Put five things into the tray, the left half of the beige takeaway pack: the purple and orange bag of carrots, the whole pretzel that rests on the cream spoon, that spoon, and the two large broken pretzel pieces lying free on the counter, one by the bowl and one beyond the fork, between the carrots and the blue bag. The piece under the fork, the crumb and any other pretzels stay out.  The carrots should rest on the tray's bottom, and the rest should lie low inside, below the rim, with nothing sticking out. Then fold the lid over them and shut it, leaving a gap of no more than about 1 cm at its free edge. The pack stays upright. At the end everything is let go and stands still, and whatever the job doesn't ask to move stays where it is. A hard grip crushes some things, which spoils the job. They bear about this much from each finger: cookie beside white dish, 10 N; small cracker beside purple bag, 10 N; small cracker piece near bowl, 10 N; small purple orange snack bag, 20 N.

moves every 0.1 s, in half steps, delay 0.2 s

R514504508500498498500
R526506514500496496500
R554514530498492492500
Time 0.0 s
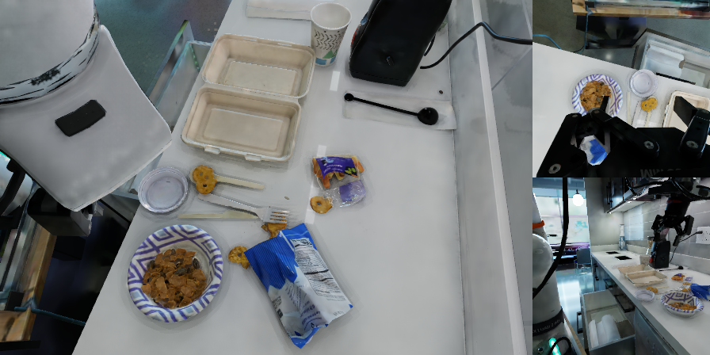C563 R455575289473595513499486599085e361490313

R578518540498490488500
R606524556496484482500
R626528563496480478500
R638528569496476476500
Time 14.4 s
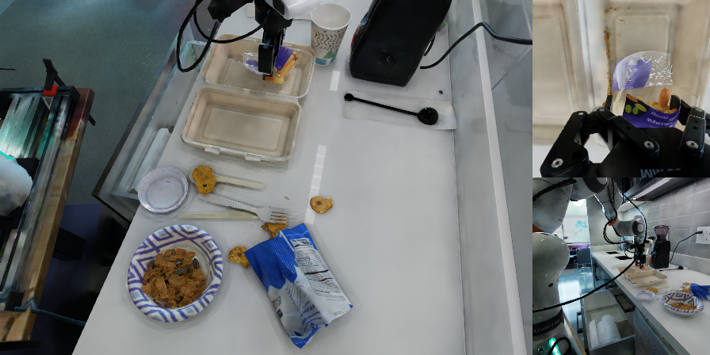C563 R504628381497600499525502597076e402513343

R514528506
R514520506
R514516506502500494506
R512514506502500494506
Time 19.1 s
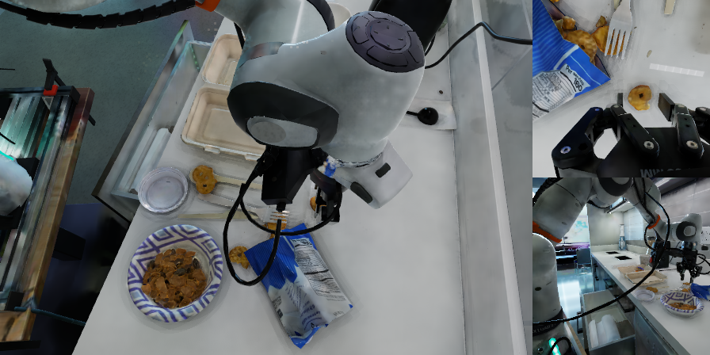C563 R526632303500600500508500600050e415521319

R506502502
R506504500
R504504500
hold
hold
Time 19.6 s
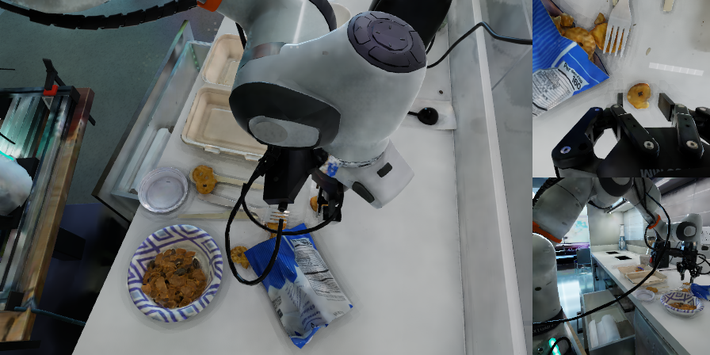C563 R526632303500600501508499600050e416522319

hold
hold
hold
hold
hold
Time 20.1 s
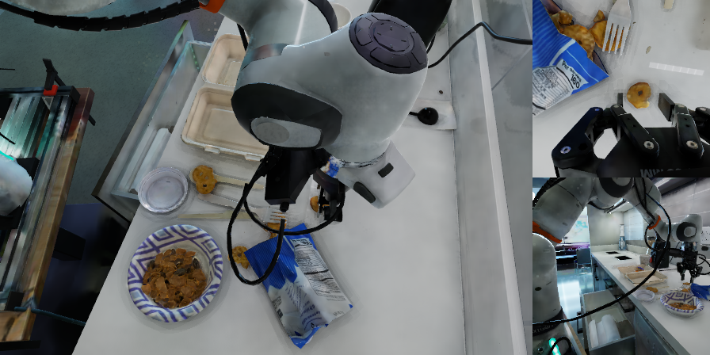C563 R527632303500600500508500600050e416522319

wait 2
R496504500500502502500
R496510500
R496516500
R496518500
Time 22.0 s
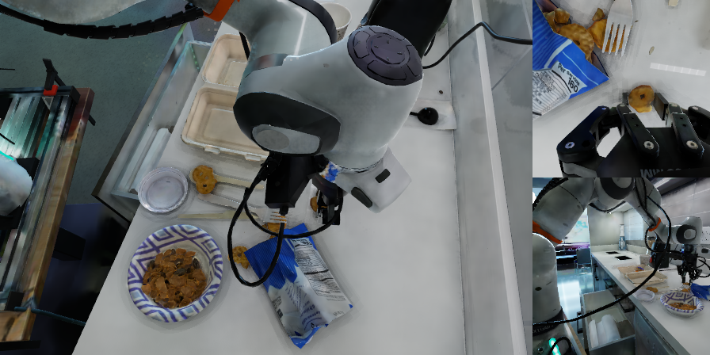C563 R527635303500600500509500600037e417523319

R494506502
R494506502
R494506502
R494506502
R494506502
R494506502
R494506502
R494506502
R494506502
R494506502
R494506502
R494506502
R494506502
R494486502
R494468502
R494430504
R490394508
R470366540500504502500
R448354570498504504500
R422388606498506504500
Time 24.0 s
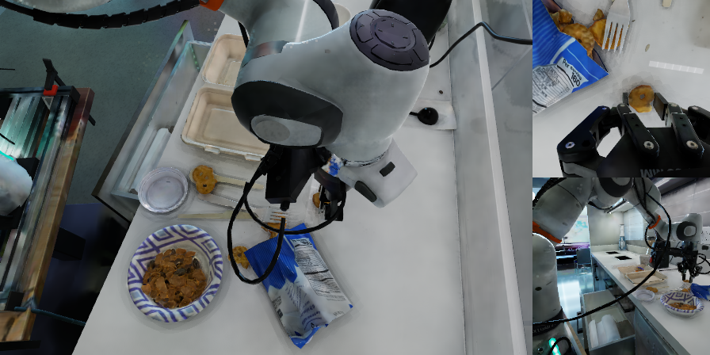C563 R527627304501600501509499600037e414520320

R399426630496508504500
R383462640496508506500
R377482641494508504500
R381488639494508502500
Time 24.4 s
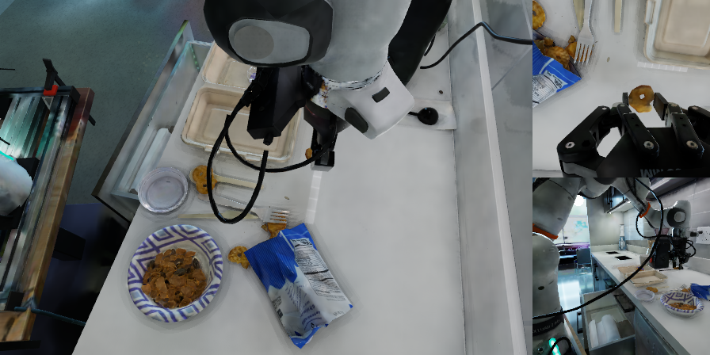C563 R519614324500600502513498599037e405511325

R385488636496510500500
R387484634496510500500
R389482632496510498500
R393482630496508498500
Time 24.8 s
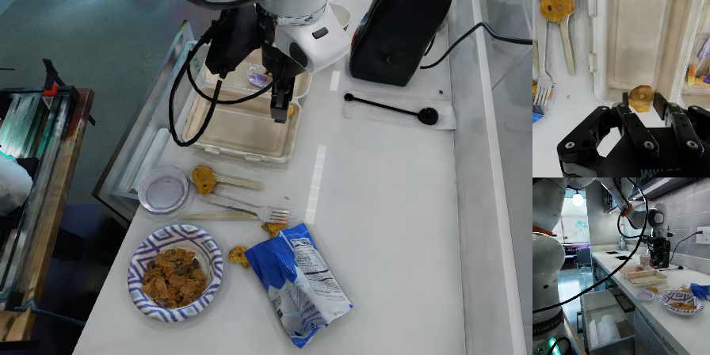C563 R504615348498600502517499598037e395504330

R395482632496508498500
R406486614496506498500
R418488598496504496500
R436494570496502496500
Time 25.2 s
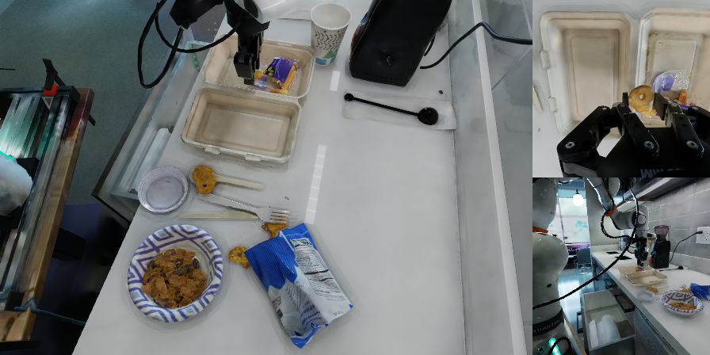C563 R490614371498600502521499598037e388500334

R450498548496502496500
R468500524
R478500508
R488496496
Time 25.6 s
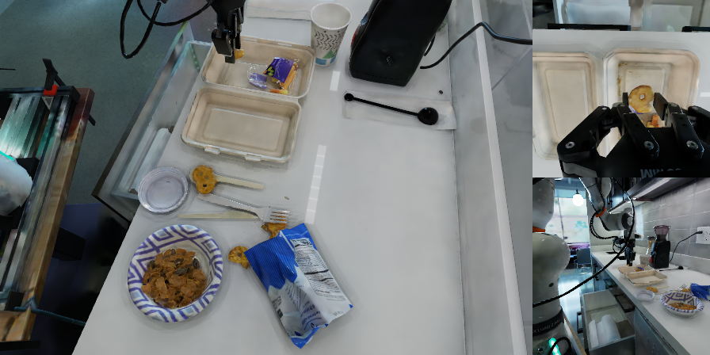C563 R482616383498600502522499597037e385499336

R492492492
R494488492
R494488492
R494486492
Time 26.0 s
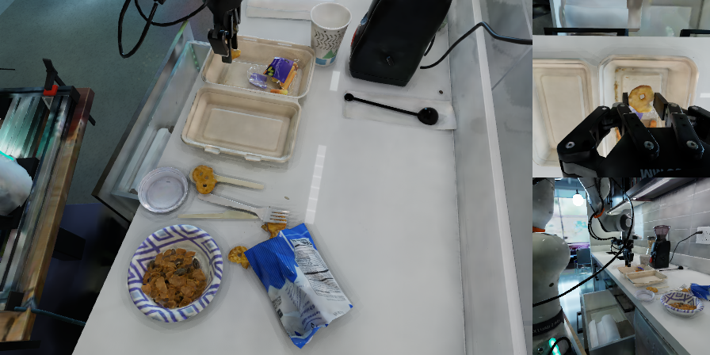C563 R481617383498600502523499597037e384499336

R494488494
R494490496
R496494496
R498498496
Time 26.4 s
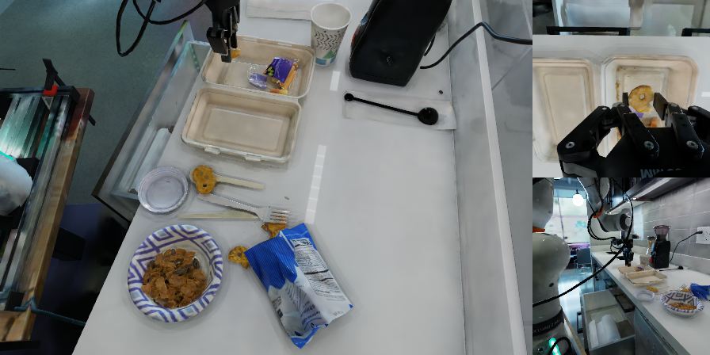C563 R481615383500600500522500597037e384498335

hold
hold
hold
hold
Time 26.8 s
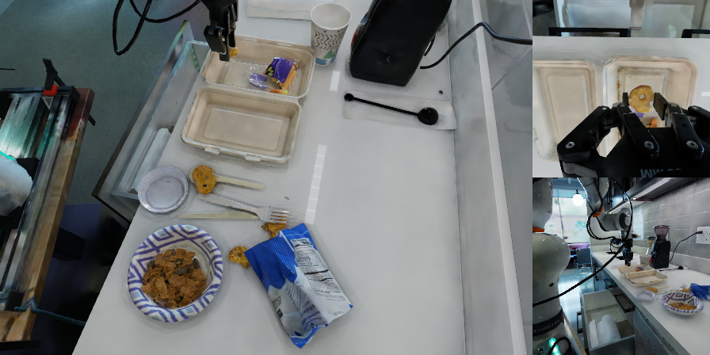C563 R480615382500600500522500597037e383498335

R504520500
R504538502
R506566502
R508590504
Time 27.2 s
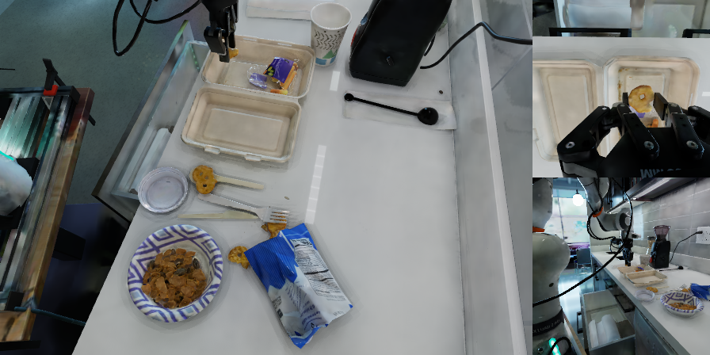C563 R480616382500600500523500597037e384498335

R508588504
R508578506
R510556506
R510538506
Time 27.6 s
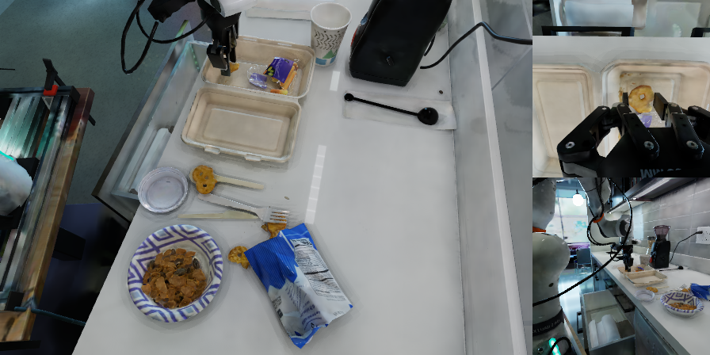C563 R480627382500600499523501597037e387500337

R510524506
R508516506
R508510506502500500506
R508510506502500500506
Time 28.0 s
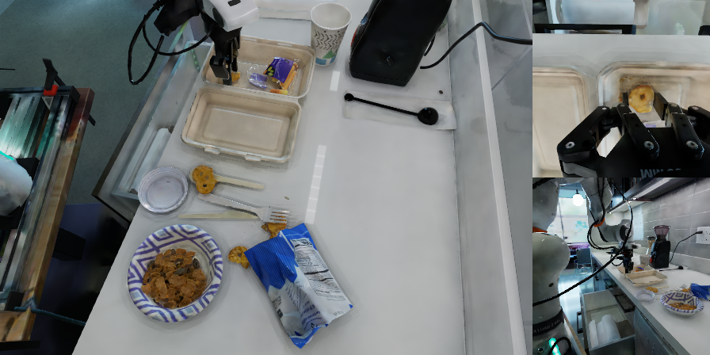C563 R480631382500600499522501597037e389502339

R508508506502500500506
R508508506
R506508506
R506506506
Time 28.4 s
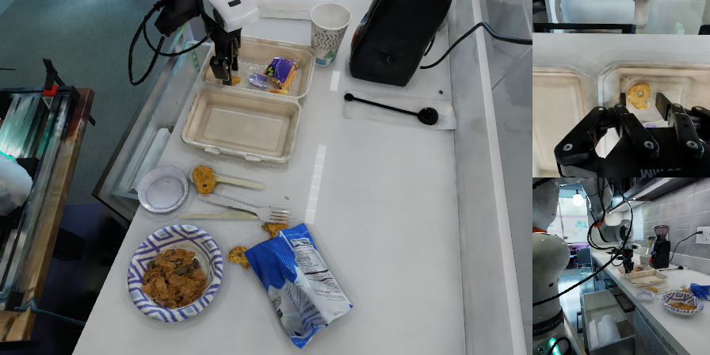C563 R480632382500600499522501597043e390502339

R506504506
R504500504
R504498504
R502498502
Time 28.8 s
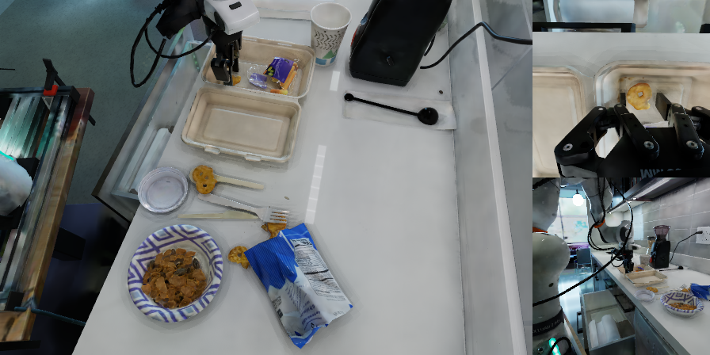C563 R481633382500600500523501597043e390503339

hold
hold
hold
hold
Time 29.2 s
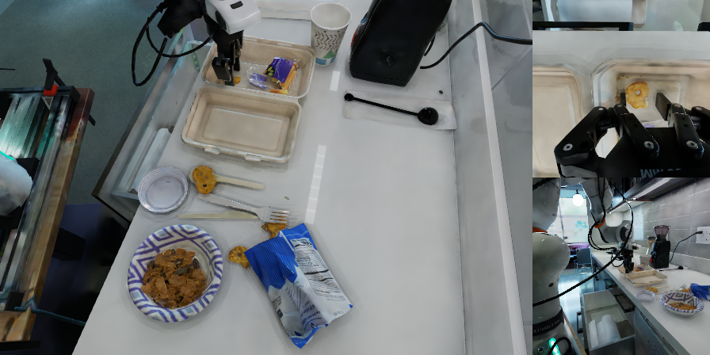C563 R481633383500600500523500597043e391503339

R498482498
R498462498
R498426494
R494396488
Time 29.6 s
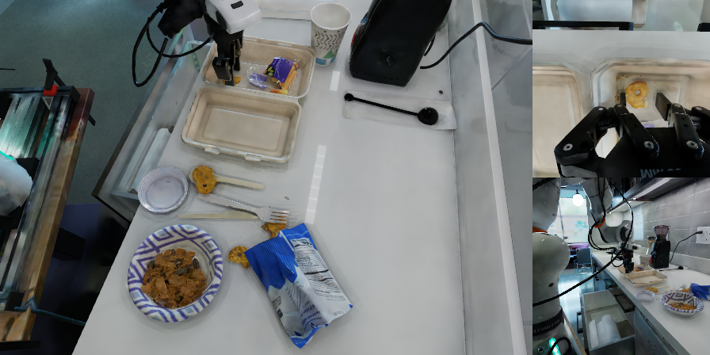C563 R482632383500600500522500597043e390502339

R494380446
R494378406
R495412358498494502512
R495450330498488502512
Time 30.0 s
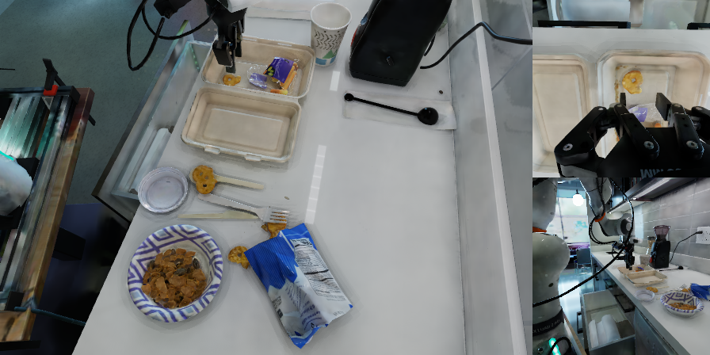C563 R484618380500600501522499597043e386499335

R491482318498484502509
R485500318496480502500
R485504324498478502500
R487502328498476502500
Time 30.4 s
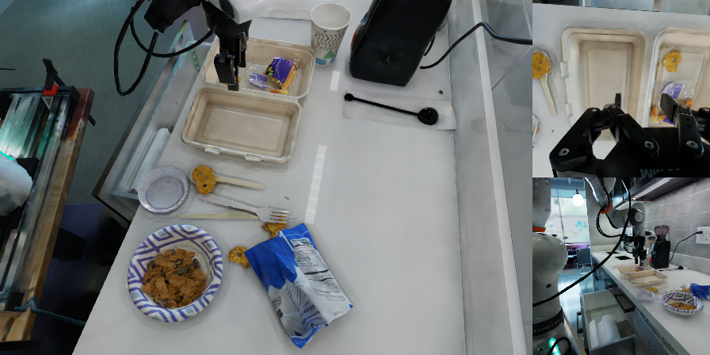C563 R487612353500600500516500599055e382496327

R489500330500476500500
R491498332500476498500
R493498334500476498500
R495498338500476498500
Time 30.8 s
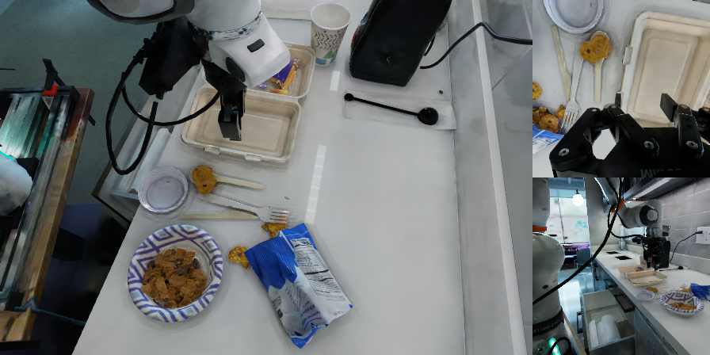C563 R488613326499600499504501600055e381495322

R499500340500478498500
R505502340500480498500
R511520344500482498500
R517540346500484498500
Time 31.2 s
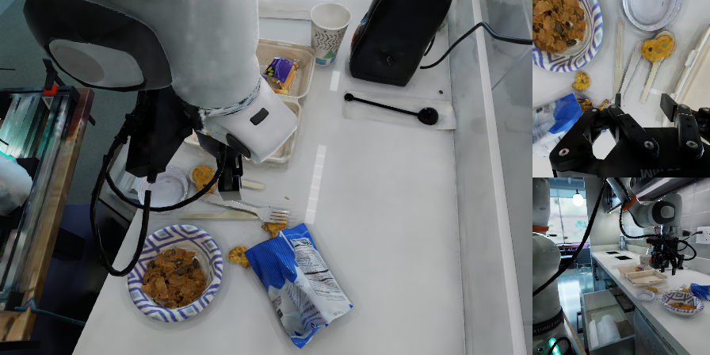C563 R488613300499600500492500600055e382496317

R518572386500488500500
R518596422498494500500
R516596462
R516586486
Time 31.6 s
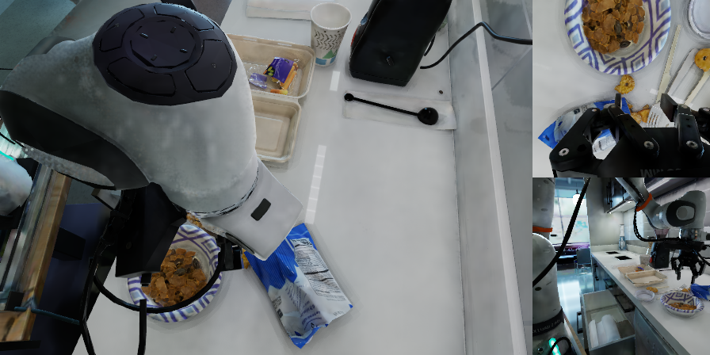C563 R488620280499600501486499599055e388499314

R514558498
R512536500
R510514498
R508502498
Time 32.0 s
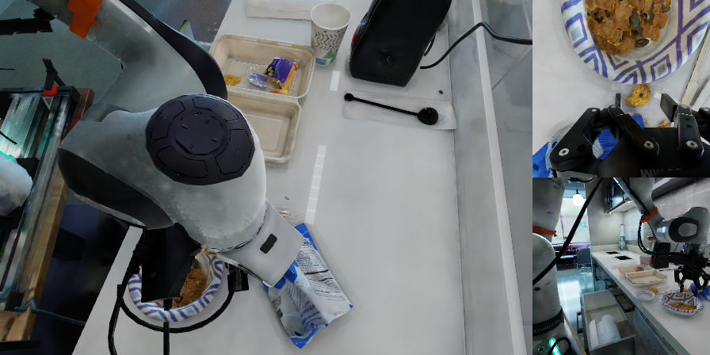C563 R489632279498600500485500599055e395503313

R506498498
R506496498
R504498498
hold
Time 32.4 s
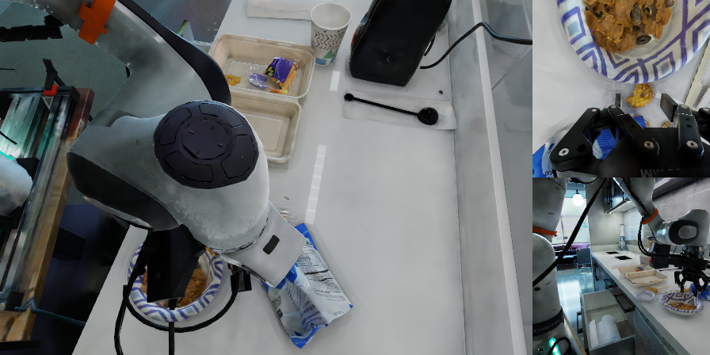C563 R490632278499600500485500599055e396503313

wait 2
R500506502
R500512502
R500516500
R498520500
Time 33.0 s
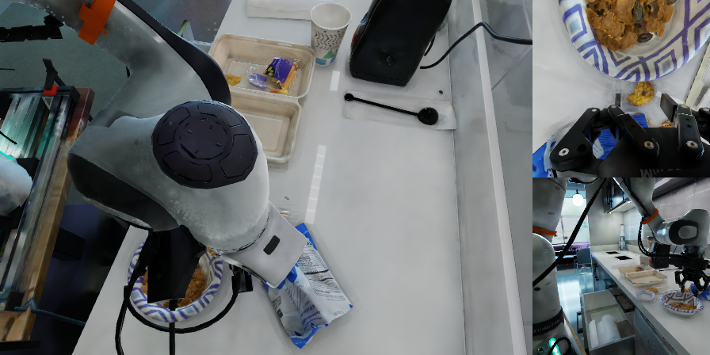C563 R490632278500600500485500599055e396504313

R496520500
R496518500
R496516500
R496514500
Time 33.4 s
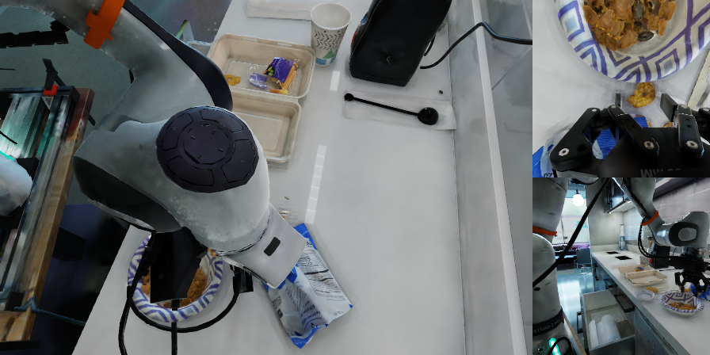C563 R490634278499600500486500599055e397504313

R496510500
R496508500
R496506500
R496504500
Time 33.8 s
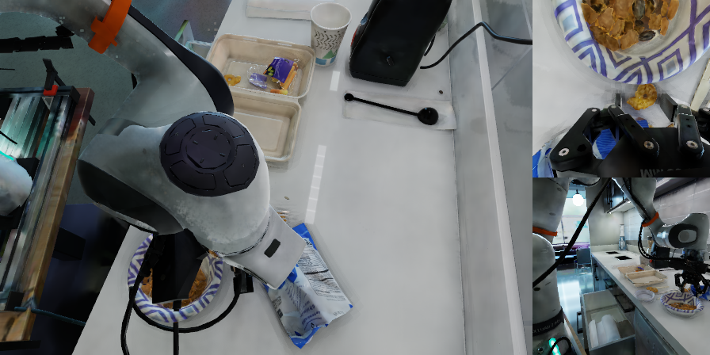C563 R490636278499600500486500599055e398505313

R496504502500500500487
R496504500500500500487
R494504500500500500490
R492508498
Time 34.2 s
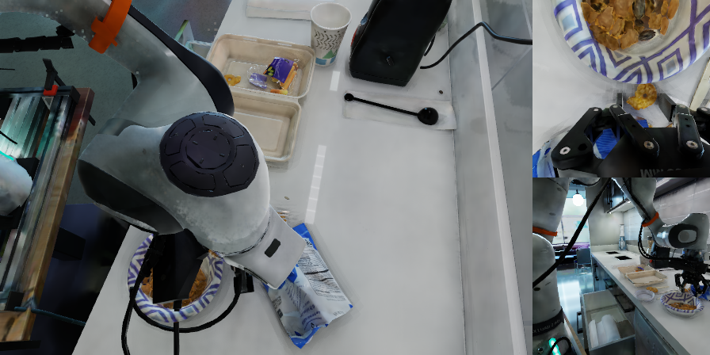C563 R491635279500600500485500599042e398505313

R492508498
R492508498
R492508498
R492508498
R492508498
R492508498
R492508498
R492508498
R492508498
R492508498
R492508498
R492508498
R492508498
R492508498
R492500498
R492492498
R484486500
R476478504
R470472518
R468464532
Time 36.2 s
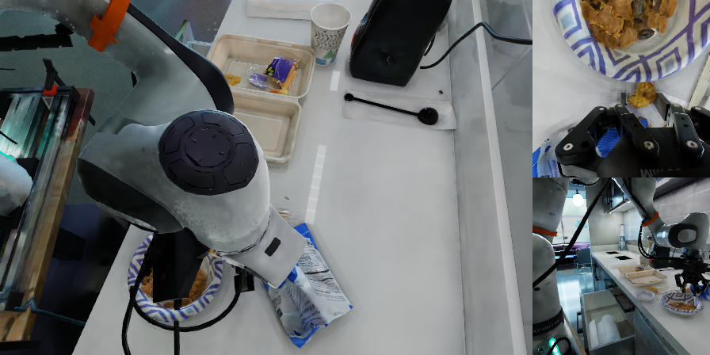C563 R491635279500600500485500599042e397504313

R474450546
R478438560
R482422558
R480410554
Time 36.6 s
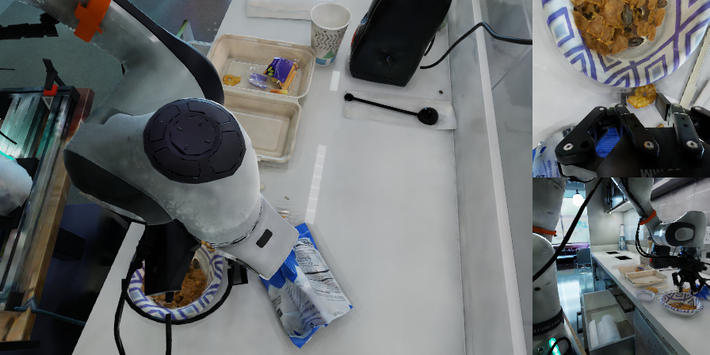C563 R489632283501600501484499599042e394502314

R478424536
R476446520498504504500
R476468508498504506500
R478482504498504506500
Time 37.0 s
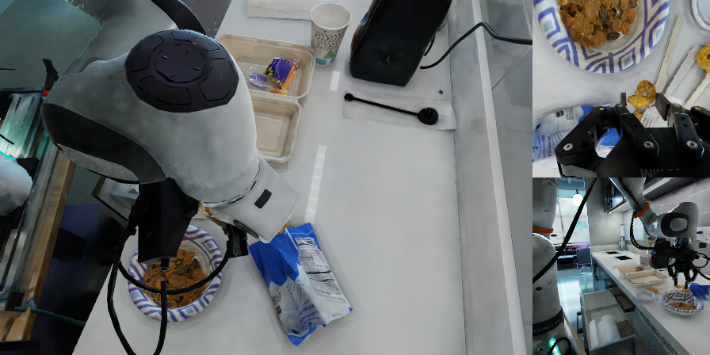C563 R489623289502600501483499599042e388499315

R480486502496504506500
R482486502496504506500
R486486502498504504500
R490488504
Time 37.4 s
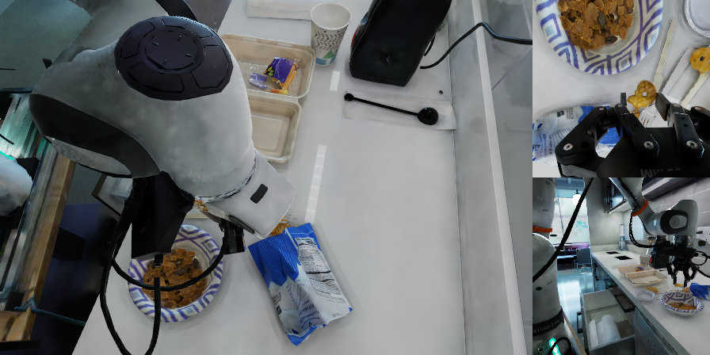C563 R487622289500600500484500599042e387498315

R494492502
R496496500
hold
hold
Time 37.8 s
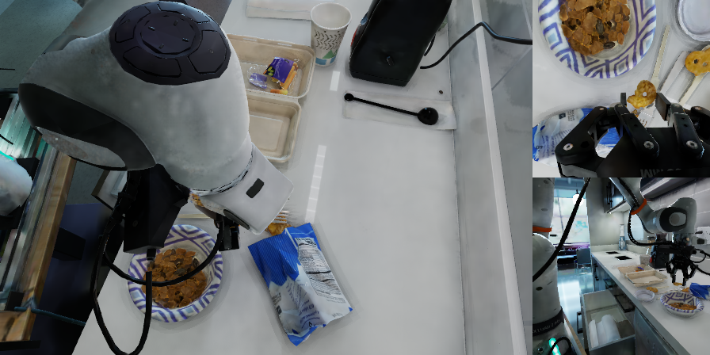C563 R486620290500600500485500599042e385497315

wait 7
R504502500
hold
hold
hold
R504502498
R504502498
R502494514
R502486530
R500472562500502500500
R498460588500506500500
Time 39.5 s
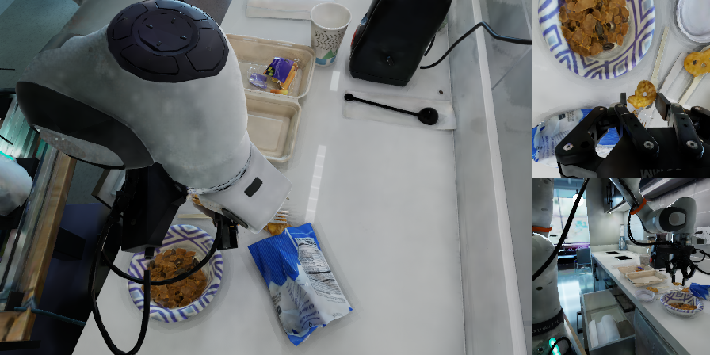C563 R486620291499600500485500599042e384497316

R493452622500512500500
R489448646500516500500
R483460660500518500500
R479472664500520500500
